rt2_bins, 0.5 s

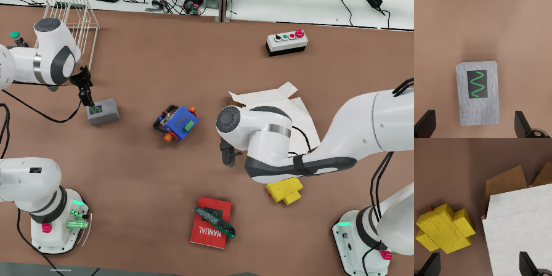R 202 -176 162, 13 -42 -90, 99 14 8, 88. L 398 476 149, -1 0 -100, 95 31 -1, 88. Camera -200 1 1110, 43 3 -90, 8 -100 1

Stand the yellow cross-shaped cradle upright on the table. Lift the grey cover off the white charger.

0 83 124 105 118 135 174 1 125 127 115 128 129 137 0
